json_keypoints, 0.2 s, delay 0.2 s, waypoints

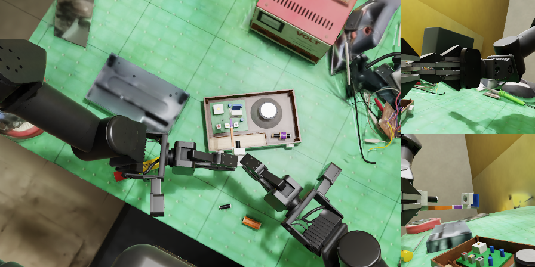R 326 -15 148, 25 97 -5, -17 -1 -98, 5. L 306 21 152, 40 -91 -7, -18 -1 -98, 18. Camera 202 35 1059, 14 8 -99, 48 -88 0
{"right": {"points": [296.1, -131.2, 153.5, 328.4, -15.1, 159.8, 324.1, -15.3, 135.3]}, "left": {"points": [257.8, 130.8, 159.9, 302.5, 21.0, 133.4, 309.2, 21.2, 170.7]}}

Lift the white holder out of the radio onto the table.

{"right": {"points": [303.3, -155.4, 152.3, 315.0, -35.7, 145.9, 317.8, -38.8, 126.3]}, "left": {"points": [240.7, 176.1, 167.0, 285.2, 72.8, 121.0, 300.0, 70.5, 157.2]}}
